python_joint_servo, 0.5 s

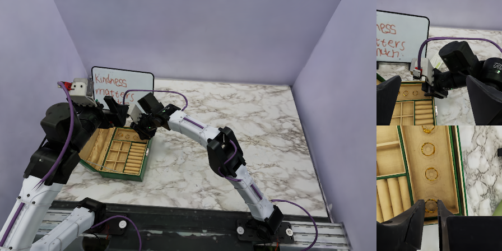R joints 51 143 129 -37 -18 -22, 352 192 77, 13 66 -74, 98 -19 -1, 19. L joints -16 42 58 -23 -3 -14, 274 231 364, 97 -21 -14, -18 -96 23, 87. Camera -159 -5 900, 57 0 -82, 4 -100 3
right.servo_j([0.892, 2.488, 2.245, -0.642, -0.313, -0.380])
right.gripper.move(0.019)
left.servo_j([-0.271, 0.726, 1.013, -0.409, -0.044, -0.250])
left.gripper.move(0.087)

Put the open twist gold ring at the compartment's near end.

right.servo_j([0.886, 2.514, 2.260, -0.602, -0.321, -0.385])
right.gripper.move(0.012)
